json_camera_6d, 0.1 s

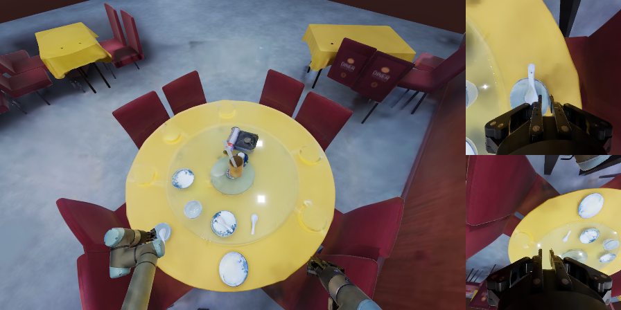R 328 419 704, 2 10 99, -100 -4 2, 19. L -474 495 1055, 17 44 88, -78 60 -15, 19. Camera 1224, 0 -55 -83
{"right": {"position": [0.328, 0.419, 0.704], "rotation": [-0.044, 0.994, -0.100, -0.999, -0.043, 0.020], "gripper": 0.019}, "left": {"position": [-0.474, 0.495, 1.055], "rotation": [0.598, 0.669, -0.442, -0.784, 0.602, -0.148], "gripper": 0.019}}

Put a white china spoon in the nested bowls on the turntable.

{"right": {"position": [0.328, 0.419, 0.704], "rotation": [-0.044, 0.994, -0.100, -0.999, -0.043, 0.020], "gripper": 0.020}, "left": {"position": [-0.497, 0.483, 1.008], "rotation": [0.598, 0.667, -0.445, -0.782, 0.606, -0.142], "gripper": 0.020}}
